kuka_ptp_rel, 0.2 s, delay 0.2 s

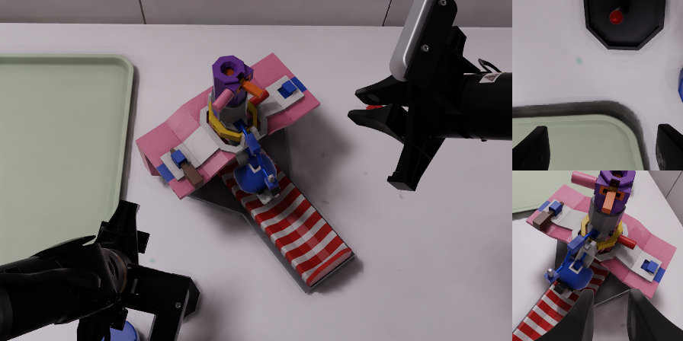R joints 14 82 -64 45 49 -83, 324 -106 279, 37 68 -64, 92 -35 17, 18. L joints -48 82 -33 26 37 36, 199 167 97, 31 4 -95, -93 24 -29, 59. Camera -28 -8 864, 43 2 -90, 2 -100 -1

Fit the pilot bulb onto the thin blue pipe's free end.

R: GRIP(18.5)
L: PTP_REL {A1 -2.30, A2 1.66, A3 1.35, A4 -2.14, A5 -1.17, A6 5.04}
L: GRIP(60.9)
